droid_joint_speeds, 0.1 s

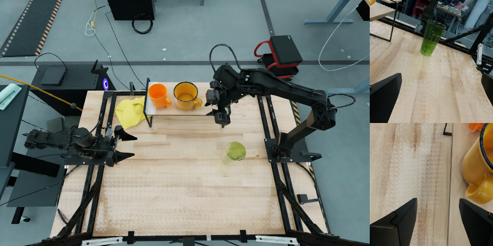R joints -21 89 92 -60 -9 -22, 113 -83 263, 2 55 -83, 100 6 6, 41. L joints -8 0 8 -18 -5 -23, -18 231 188, -4 -98 -17, -94 -2 35, 80. Camera -255 19 914, 43 -1 -90, -1 -100 0

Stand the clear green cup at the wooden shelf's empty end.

[0.08, -0.72, -1.00, -0.14, -0.40, -0.51, 0.47, 0.00, 0.00, 0.00, 0.00, 0.00, 0.00, 0.00]
